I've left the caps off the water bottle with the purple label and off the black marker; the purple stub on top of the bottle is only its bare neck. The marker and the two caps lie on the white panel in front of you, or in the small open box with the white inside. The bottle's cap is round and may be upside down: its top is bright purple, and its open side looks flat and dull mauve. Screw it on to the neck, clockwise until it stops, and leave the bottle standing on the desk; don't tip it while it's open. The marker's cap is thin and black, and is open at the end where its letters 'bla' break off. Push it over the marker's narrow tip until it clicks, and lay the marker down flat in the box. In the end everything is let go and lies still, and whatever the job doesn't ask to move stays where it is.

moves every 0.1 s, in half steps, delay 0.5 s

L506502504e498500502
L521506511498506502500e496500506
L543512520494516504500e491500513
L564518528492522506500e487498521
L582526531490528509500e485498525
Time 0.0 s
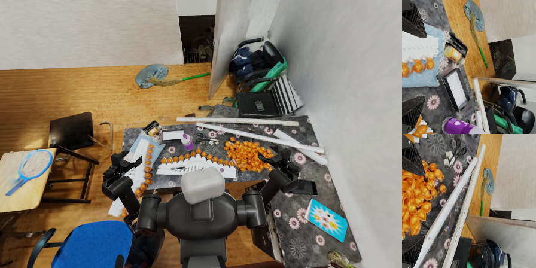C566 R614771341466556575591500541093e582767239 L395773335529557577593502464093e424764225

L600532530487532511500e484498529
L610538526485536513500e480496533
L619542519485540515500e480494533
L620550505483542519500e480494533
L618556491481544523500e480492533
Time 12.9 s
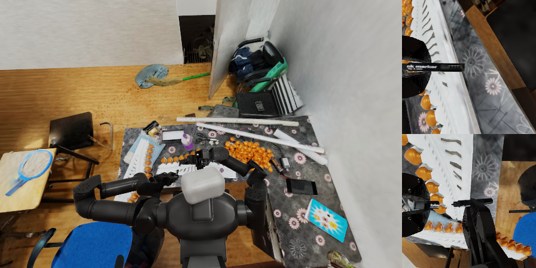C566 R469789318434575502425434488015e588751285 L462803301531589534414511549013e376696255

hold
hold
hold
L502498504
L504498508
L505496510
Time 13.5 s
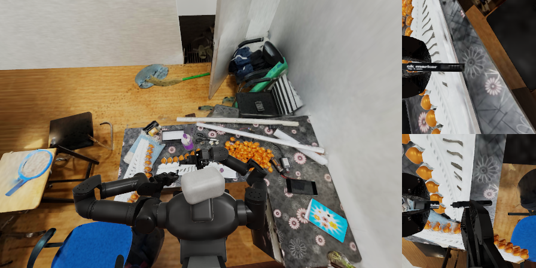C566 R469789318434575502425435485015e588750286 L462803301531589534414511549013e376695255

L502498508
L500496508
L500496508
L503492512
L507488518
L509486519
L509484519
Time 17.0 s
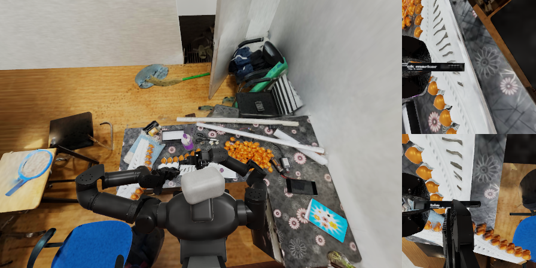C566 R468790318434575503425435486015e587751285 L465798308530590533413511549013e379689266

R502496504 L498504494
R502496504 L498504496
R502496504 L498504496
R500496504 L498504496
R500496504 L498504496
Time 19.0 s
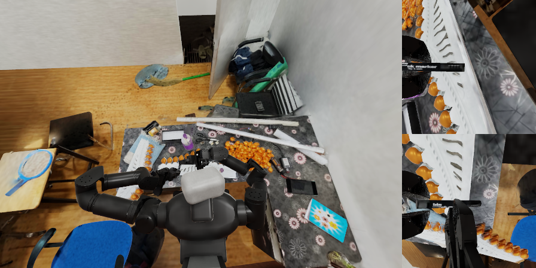C566 R469788318434575502425435486029e587750286 L465798307531589534414512549013e378690264

R502506498500500500507 L502496506
R504506500 L502496506
R504506500 L502496506
R504508500 L500496504
R504508498
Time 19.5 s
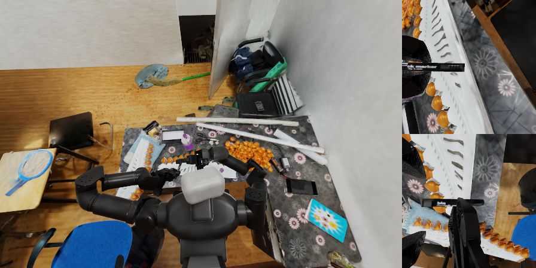C566 R469788318434575502426435486088e588750286 L465799307531589533413512549013e378690264

R504508498
R504508500
R504508500
R504508500
R504508500
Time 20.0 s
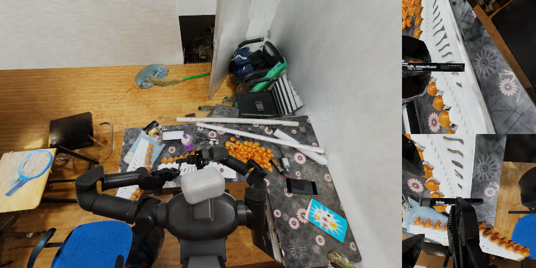C566 R468788318433575502426434486093e588750286 L465798308531589534413511549013e378690264

R504508500
R504506498
R502504498
R502504498
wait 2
L489502511500492500490e500500496
L456504539498472498490e493504476
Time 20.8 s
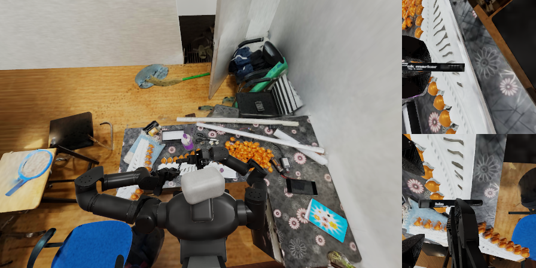C566 R469788318434575502426435486093e588750286 L465798308531589534413511549013e378690263

L416506569498446496490e485512451
L387508587498426492490e482526435
L383512581493418486490e486542429
L392518570491420481490e490556436
L417524555493430478490e497560450
L438524538493444480490e502542472
L469520518493468488490e503536482
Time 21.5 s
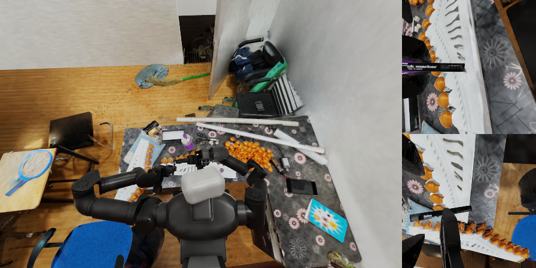C566 R469789318434575502425435486093e588750286 L451799319522589541403516516013e376693256

L486512509496484494490e503536480
L492506504498492498490e503536478
L496504502e503534476
Le503532476
Le503532476
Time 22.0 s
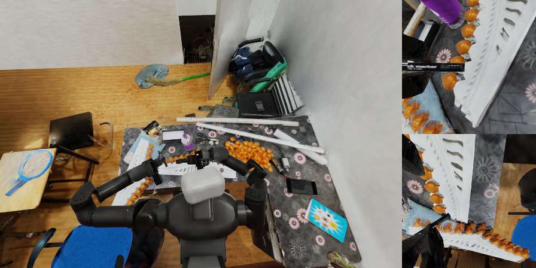C566 R469789318434575502425435486093e588750286 L433803330513589544411530466013e375701246

L500500504500498498490e500502502
L509498514500494492490e500504506
L520494529501488486490e503508516
L527488545503482480490e503512524
L531484556500476474490e506512530
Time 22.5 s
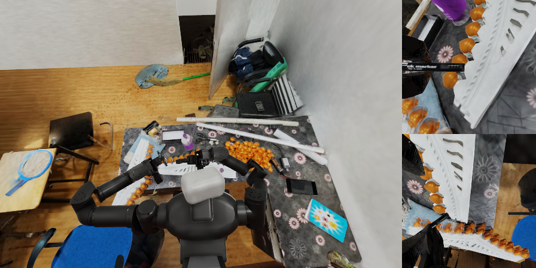C566 R469789318434575502425435486093e588750286 L432804331513589543413531461013e375702247

L532482566500472472490e508514538
L531478576500468470490e511514543
L527476583500466470490e513512547
L521474587500464472490e515510551
L515478585498462472490e517506555
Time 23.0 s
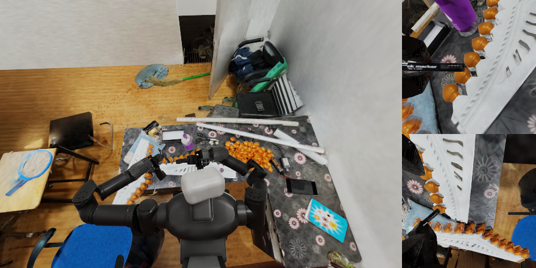C566 R469789318434575502425435486093e588750286 L437802337519587545423542452014e376704250

L507480584497460476490e519502557
L497484578495462480490e521496557
L496484570495464482490e523492557
L486488563493464488490e523488555
L485490553494466492490e525484553
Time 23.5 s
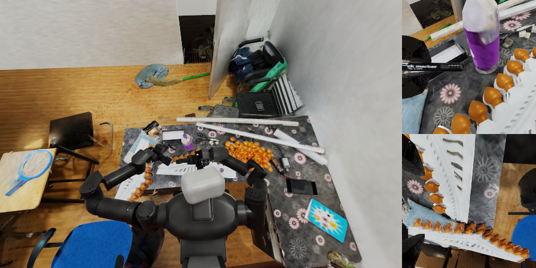C566 R469789318434575502425435486093e588750286 L444797357528581552456559432013e379706261

L482490543494470494490e525482547
L482492533492474496490e522480541
L481492525494476500490e520482535
L485492519494482500490e518484527
L491494511496488500490e513486519
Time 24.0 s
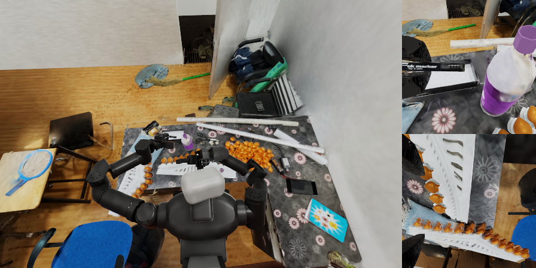C566 R469789318434575502425435486093e588750286 L442794374522580556494558419013e384705274

L488496509498492502490e507492512
L496500502e504498506
hold
hold
hold
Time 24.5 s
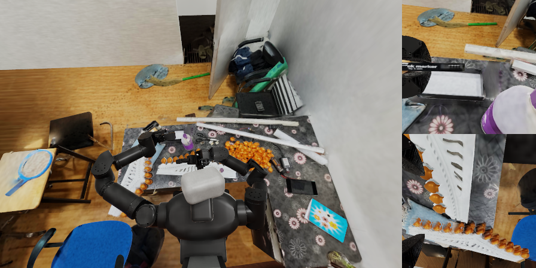C566 R469789318434575502425435486093e588750286 L438792380512583554513553416013e389701283

hold
L500506500e502502504
L500522500494498498490e509504512
L502546496486498499490e519508523
L500568492480498501490e528512532
L499584490478496501490e538516540
L497592490476496501490e547520545
L497596490474496502490e553522547
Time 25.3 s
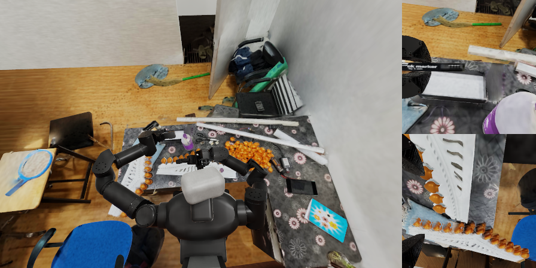C566 R469789318434575502425435486093e588750286 L437793381510584553515552416013e390700285

L496592494476494503490e561526549
L496584500478494503490e567528546
L500574506480494503490e573528544
L503562514484494503490e576530540
L509548523490496503490e576530534
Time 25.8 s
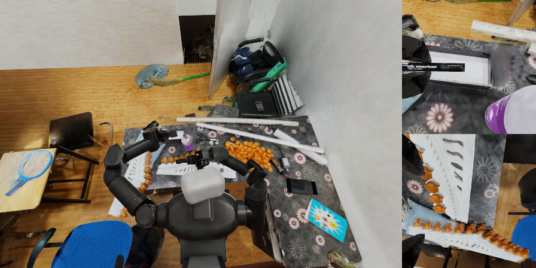C566 R469789318434575502425435486093e588750286 L438811379509592537518535408013e399703294

L513544521492498504490e576532526
L500500500500500500490
L500500500
L504502494
hold
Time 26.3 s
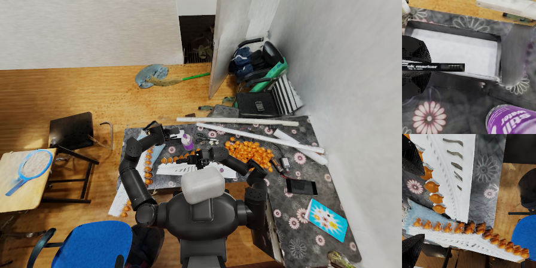C566 R469789318434575502425435486093e588750286 L439826382507597523523520405013e414708304

hold
hold
hold
L500490500
L500478498
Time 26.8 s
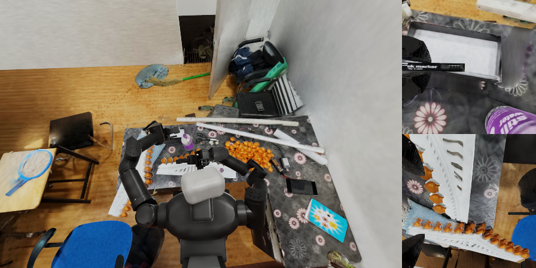C566 R469789318434575502425435486093e588750286 L439824382507597523523520405013e414707304

L500470500
L500482500
L505490510502506500490
L511494515502512500490
L509492521502512502490
L509492521502510502490
L509494519502510500490
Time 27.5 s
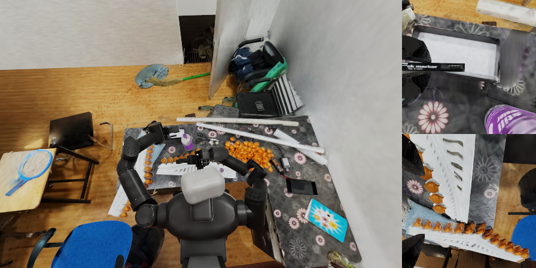C566 R469789318434575502425435486093e588750286 L438820382507597523523521405013e413705304

L505496512500506500490
L503502510500504502490
L507504512502506502490
L507506512500508500490
L504508508500506500490
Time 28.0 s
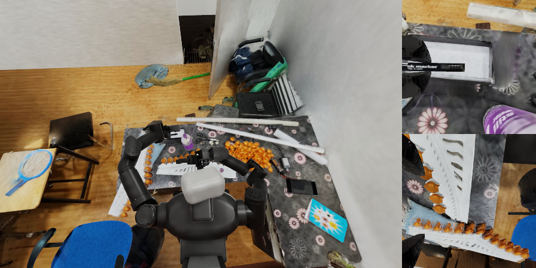C566 R469789318434575502425435486093e588750286 L441818387509597524513522403013e415705305

L503506510500504500490
L506506508500506500490
L504506508
L504506504500504500490
L504506506
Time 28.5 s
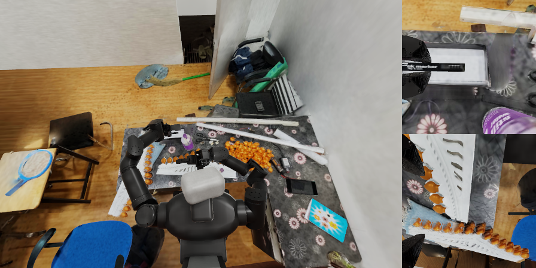C566 R469789318434575502425435486093e588750286 L442818389510597524509523403013e417705306

L504506508500504502490
L506506506500506502490
L506506506
L502506506500504500490
L504506506
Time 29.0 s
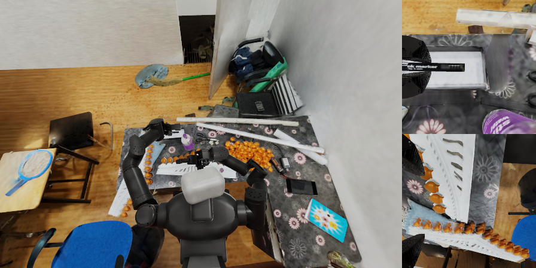C566 R469789318434575502425435486093e588750286 L443819392511596524505524403013e419707307

L504506506500504500490
L504506504
L502504500
L502504498
hold
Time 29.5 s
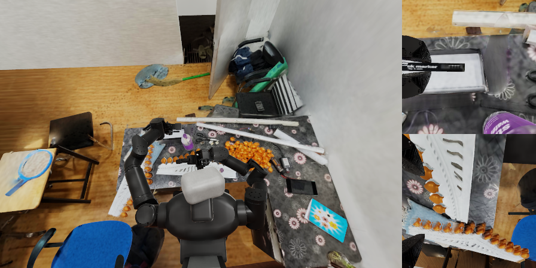C566 R469789318434575502425435486093e588750286 L444819394511596524501524403013e422708308

hold
hold
hold
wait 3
L500508500
L500516500
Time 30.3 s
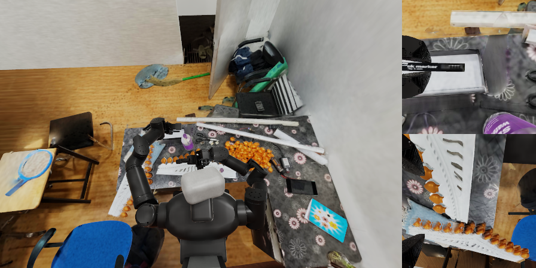C566 R469789318434575502425435486093e588750286 L445820395511596524500524403013e423710308

L502520500
L502518500
L502516500
L500514502
L500512502
L500512502
L500512500
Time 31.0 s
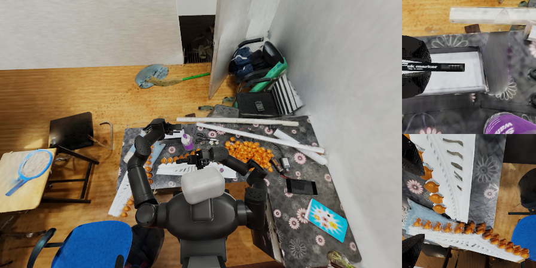C566 R469789318434575502425435486093e588750286 L445823394511596524499524403013e425712308

L502510500
L502508500
L500508502
L500508502
L500510500
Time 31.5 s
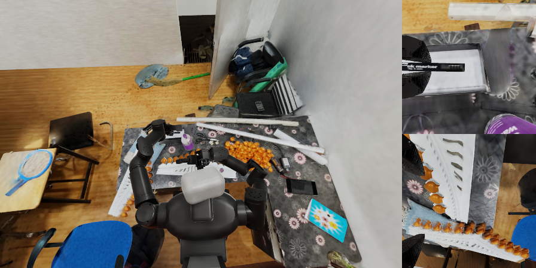C566 R469789318434575502425435486093e588750286 L445827395511596524499524403013e427715308

L502510500
L500510500
L500510500
L500510500
L500506500
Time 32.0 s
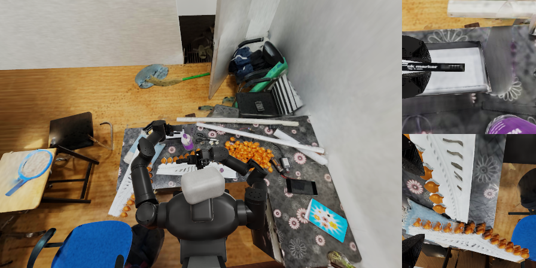C566 R469789318434575502425435486093e588750286 L445829395511596524499524403013e429717308

hold
hold
hold
hold
R518512503498502494500e508496500
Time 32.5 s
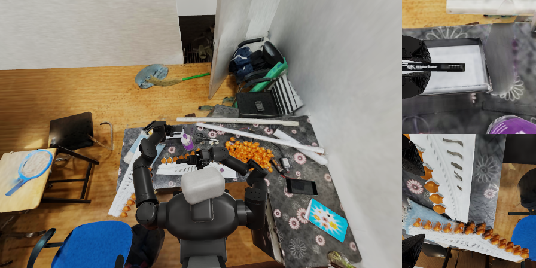C566 R469789318434575502425435486093e588750285 L445831394511596524499524403013e430720307

R571542512487512481500e532490496
R639574516472524464500e561478488
R699590510463532452500e583466479
R734586494457536444500e595456472
R743566472453536445500e592450469
R722540457455532451500e580450467
R676518456462526460500e560456472
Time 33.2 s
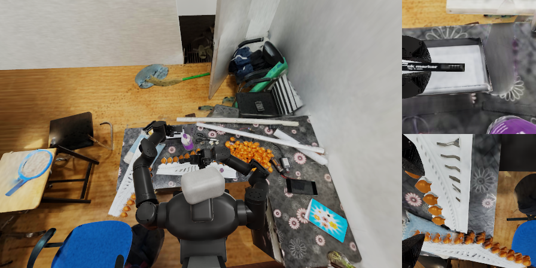C566 R479795319442581500419442495093e593749284 L445831395511596524500524403013e431720307

R606504468477516477500e537472482
R541500488492508492500e516488491
R506500498
hold
hold
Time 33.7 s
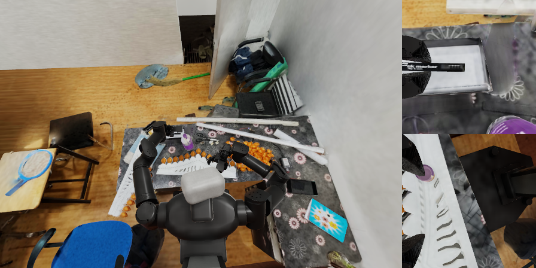C566 R536811313481595475407491536093e613738278 L445831395511596524500524403013e431720307

hold
R500506502500500500460 L500500500500500500514
R502512502500500500460 L500500500500500500513
R502512500500500500465 L500500500500500500511
R500512498500498500481 L500500500500500500505
R500512498500498500495e501490510
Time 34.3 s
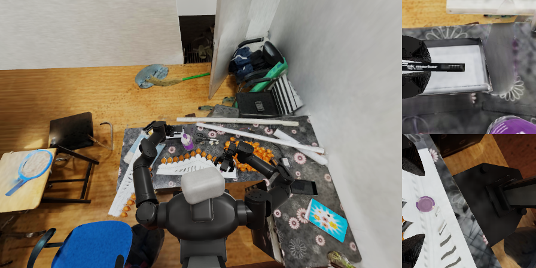C566 R546811310486594469409500542093e617735276 L445831395511596524500524403013e431720307

R500512498e503486512
R504510502
R504510502
R502510502
R500510500
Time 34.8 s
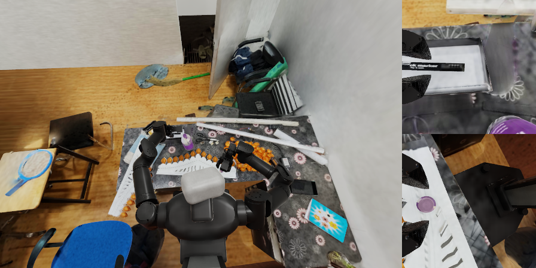C566 R545814310485594469409499541053e617735276 L445831395511596524500524403025e431720307

R498510500
R498510498
R498510498e500494508
R500510498e500492508
R504508502
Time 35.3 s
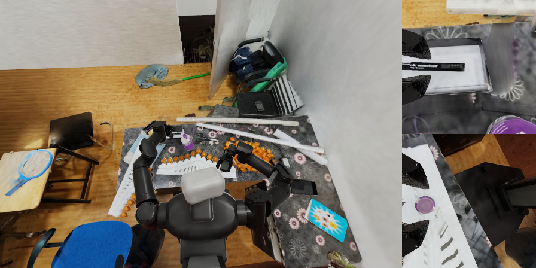C566 R546816310486594469409500541053e617734277 L445831395511596524500524403025e431720307

R504510502
R502508502
hold
hold
hold
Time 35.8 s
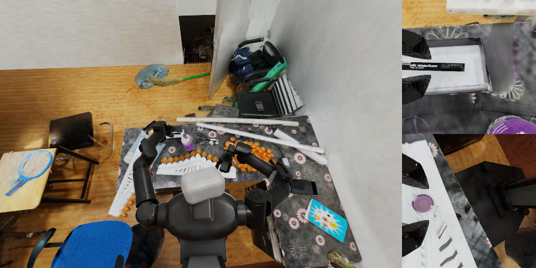C566 R545819310485594469409500541053e617734278 L445831395511596524500524403025e431720307

hold
R500500500500500500460
R500500500500500500460
R500500500500500500460
R500500500500500500469
R500500500500500500469
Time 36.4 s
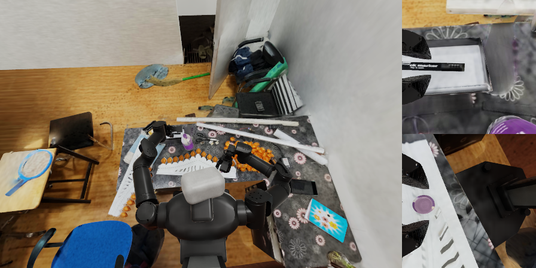C566 R546820310486594469409500541053e616734278 L445831395511596524500524403025e431720307

R500500500500500500469
R500488500 L500492500
R500476500 L500484500
R502468502 L498478504
R502468504 L498478504
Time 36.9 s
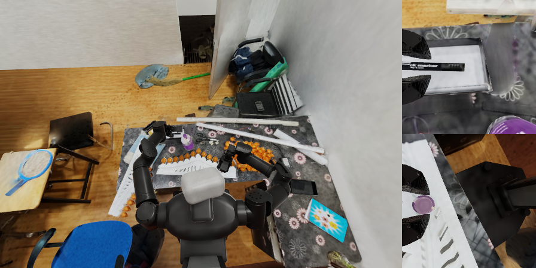C566 R546820310486594469409500541033e617734278 L445831395511596524500524403025e430720307

R502468504 L498478502
R502472504 L498480502
R502484504 L496476500
R502494502e504486508 L496472498
Re504486508 L494468500
R504498502 L494468500
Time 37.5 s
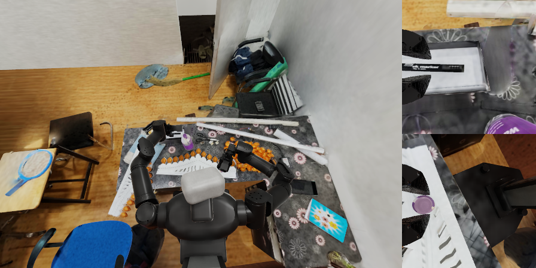C566 R546814310486594468409500541033e618732278 L445828394512596524499524403025e428716308

L494468498
L498480500
L492482494
L487480489
L481476489
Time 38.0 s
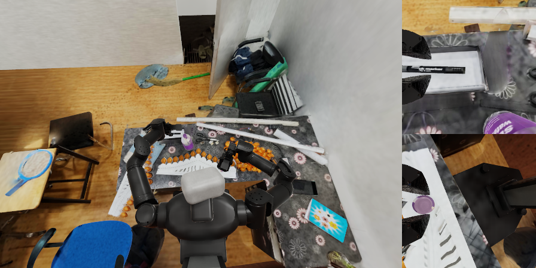C566 R546811310486594469409500541033e619730279 L445821394512596524499524403025e423710308

L483476489
Re502488506 L483476489
Re502488508 L483474489
L483474489
L485480491
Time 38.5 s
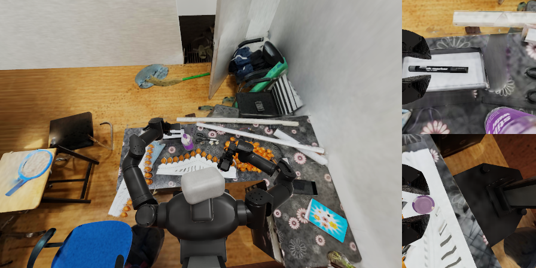C566 R546811310486594469409500541033e619729279 L443816392512596524499524403025e418705307

L485484489
L485486483
L483486479
L483484479
L481484479
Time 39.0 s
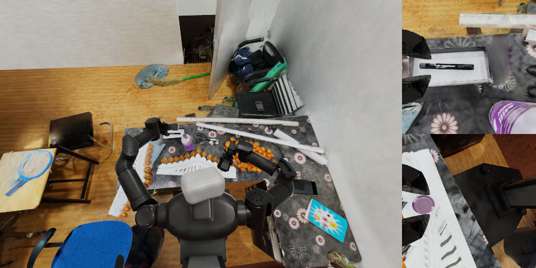C566 R546811310486594469409500541033e619728280 L439811389512596524500524403025e412700304

L481484481
L483486479
L483486481
L487490487
L489492487
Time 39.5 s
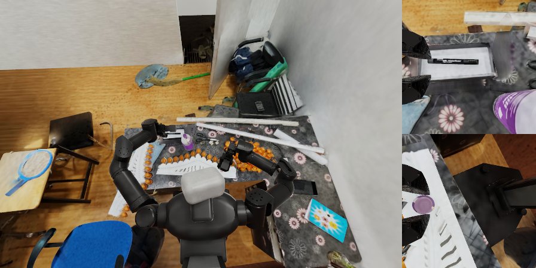C566 R546811310486594469409500541033e619728280 L436807384512596524499524403025e407696301

Re502490506 L491494482
Re502490506 L489494483
L489494485
L489494487
L491494488
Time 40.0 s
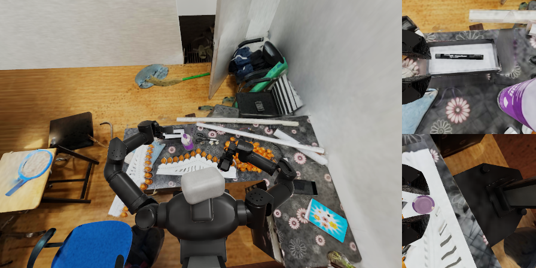C566 R546811310486594469409500541033e619728280 L433805380512596524499524403025e402693297

L491494488
L491496490
L491496490
L493496490
L494496492
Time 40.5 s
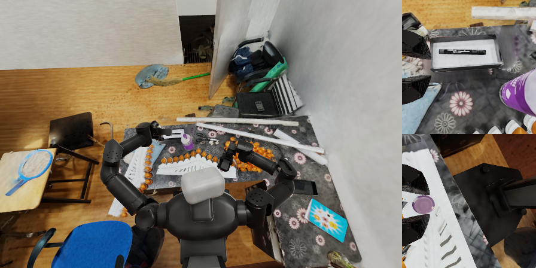C566 R546811310486594469409500541033e620727281 L431803376512596524499524403025e398692294

L494496492
L494496492
L494498492
L494498492
L494496492
